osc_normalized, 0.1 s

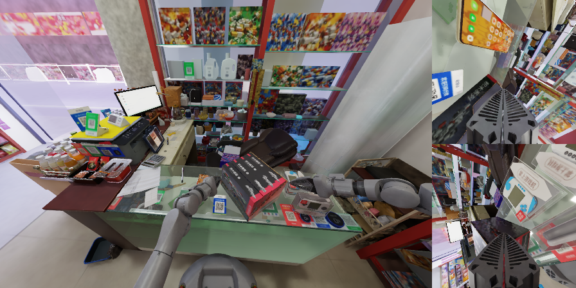R 489 -409 172, 57 53 -63, -54 -34 -77, 0. L 567 0 103, 77 -43 -48, 61 27 75, 0. Base. Camera 63 23 743, 81 0 -58, 0 -100 1

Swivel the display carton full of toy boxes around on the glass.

[0.010, 0.015, 0.000, -0.001, 0.006, 0.000, 1.00, -0.007, -0.003, -0.010, -0.003, 0.006, 0.014, 1.00, 0.000, 0.000, 0.000]
